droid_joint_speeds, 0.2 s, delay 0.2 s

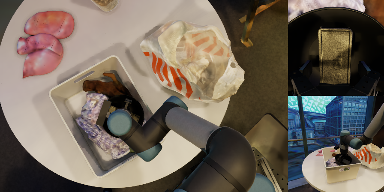R joints -175 -66 126 -158 -96 -23, 489 148 98, 14 -10 -99, 46 -88 15, 78. Camera 328 181 1512, 12 -10 -99, -67 -74 0

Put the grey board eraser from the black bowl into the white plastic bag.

[0.00, 0.00, 0.00, 0.00, 0.00, 0.00, 0.79]
